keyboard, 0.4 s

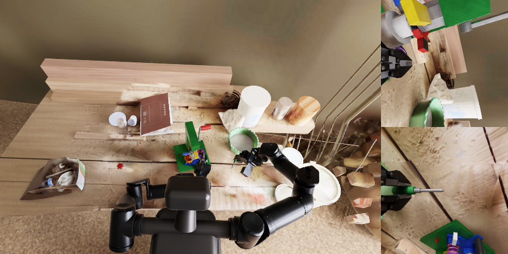R 327 1214 569, -42 85 31, -76 -52 38, 15. L 104 1148 557, 16 14 98, 96 21 -19, 0. Camera 1276, 2 83 56, 100 -2 0

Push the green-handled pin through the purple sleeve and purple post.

R> a42 r2 w21 i1 e2 j4 x15 L> d2 f3 w9
